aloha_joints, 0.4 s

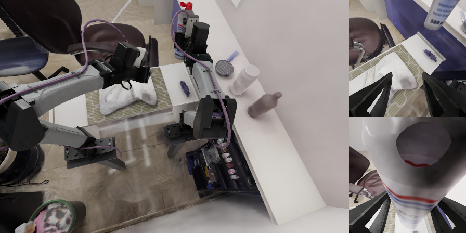R joints -11 60 43 -2 -8 -2, 366 -279 294, 95 -5 -31, -6 -100 -1, 67. L joints -51 78 56 -21 -4 -17, 255 -69 208, 51 -52 -68, -58 -80 17, 59. Camera -209 -23 780, 35 -21 -91, -25 -96 13
[-0.893, 1.367, 0.982, -0.368, -0.073, -0.302, 0.66, -0.198, 1.041, 0.758, -0.029, -0.135, -0.031, 0.75]

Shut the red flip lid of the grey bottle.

[-0.719, 1.173, 0.905, -0.348, 0.096, -0.040, 0.67, -0.200, 1.079, 0.712, 0.054, -0.361, -0.109, 0.29]
